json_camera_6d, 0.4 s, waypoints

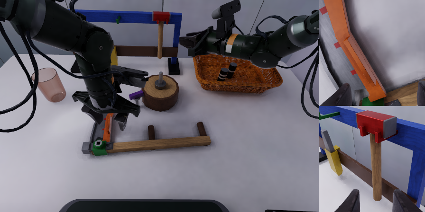R 84 -205 528, -73 -34 59, 67 -53 53, 29. L -127 41 458, -3 68 73, 96 23 -17, 61. Camera 439, 3 -65 -76
{"right": {"position": [0.084, -0.205, 0.528], "rotation": [-0.131, -0.778, -0.615, 0.666, -0.528, 0.527], "gripper": 0.029}, "left": {"position": [-0.127, 0.041, 0.458], "rotation": [0.283, -0.696, 0.660, 0.959, 0.226, -0.173], "gripper": 0.061}}

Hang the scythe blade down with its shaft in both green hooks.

{"right": {"position": [0.096, -0.201, 0.505], "rotation": [-0.124, -0.767, -0.630, 0.655, -0.540, 0.529], "gripper": 0.030}, "left": {"position": [-0.115, 0.047, 0.448], "rotation": [0.546, -0.602, 0.583, 0.837, 0.419, -0.351], "gripper": 0.062}}
